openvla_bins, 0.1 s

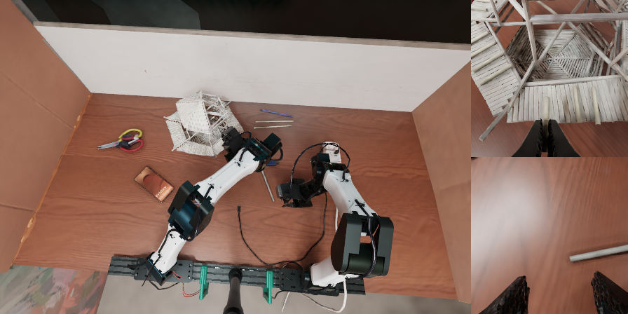R 183 160 836, -58 43 69, -18 -90 40, 45. L -33 -34 839, -56 -30 77, 72 -63 28, 3. Camera 914, 0 -40 -92

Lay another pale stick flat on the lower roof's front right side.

128 128 128 128 128 128 122 127 127 130 126 128 127 0
